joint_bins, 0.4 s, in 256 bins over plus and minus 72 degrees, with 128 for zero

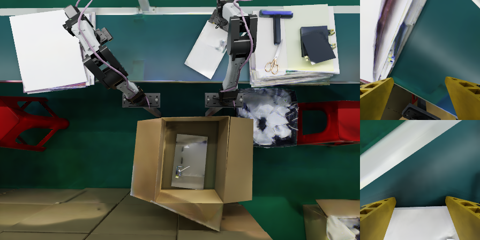R joints 5 117 77 -36 10 34, 424 -224 13, 25 -15 -95, -51 -86 0, 92. L joints 36 91 72 -60 0 0, 259 415 124, 15 10 -98, 58 -81 1, 94. Camera -192 -11 1021, 8 2 -100, 0 -100 -2

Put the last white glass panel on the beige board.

136 115 110 129 132 146 250 128 128 128 128 128 128 255
